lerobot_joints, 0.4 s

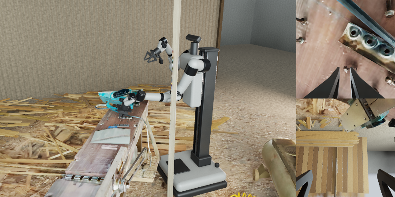R joints 40 70 119 -142 15 -69 -81, 282 -252 372, 80 0 -60, -1 100 -2, 89. L joints -6 -21 5 -92 -88 -6 -90, 589 54 33, 23 -34 -91, -97 0 -24, 15. Camera 982 1775 818, -31 -89 -34, -94 33 0
{"right_j1.pos": 40.2, "right_j2.pos": 70.3, "right_j3.pos": 118.9, "right_j4.pos": -142.0, "right_j5.pos": 15.1, "right_j6.pos": -69.4, "right_j7.pos": -80.6, "right_grip.pos": 99, "left_j1.pos": -6.0, "left_j2.pos": -20.8, "left_j3.pos": 4.6, "left_j4.pos": -91.8, "left_j5.pos": -88.1, "left_j6.pos": -6.2, "left_j7.pos": -90.1, "left_grip.pos": 17}

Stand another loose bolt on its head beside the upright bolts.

{"right_j1.pos": 40.2, "right_j2.pos": 70.3, "right_j3.pos": 118.9, "right_j4.pos": -142.0, "right_j5.pos": 15.1, "right_j6.pos": -69.4, "right_j7.pos": -80.6, "right_grip.pos": 99, "left_j1.pos": -5.8, "left_j2.pos": -20.8, "left_j3.pos": 4.5, "left_j4.pos": -91.9, "left_j5.pos": -88.4, "left_j6.pos": -6.7, "left_j7.pos": -90.4, "left_grip.pos": 17}
